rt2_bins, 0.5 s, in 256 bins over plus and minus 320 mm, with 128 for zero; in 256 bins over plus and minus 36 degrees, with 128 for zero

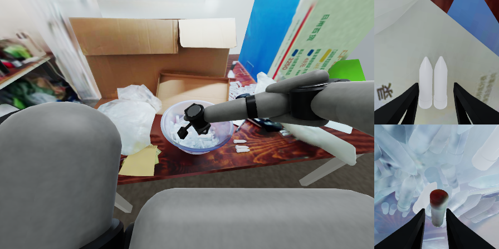R 496 -25 82, 19 -40 -90, 90 44 -1, 26. L 443 565 43, 2 -10 -100, -99 -17 -1, 42. Base. Camera 63 59 572, 70 0 -72, 0 -100 0

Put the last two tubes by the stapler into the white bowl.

0 129 127 155 130 128 128 178 127 124 158 126 128 128 134 128 128 128
